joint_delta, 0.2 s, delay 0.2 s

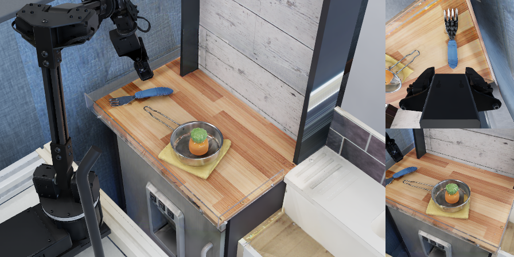R joints 41 10 15 -14 59 -107, 280 191 95, 23 -11 -97, 44 90 0, 48. Camera -184 -559 816, 43 55 -72, 78 -62 0

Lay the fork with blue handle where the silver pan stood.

done
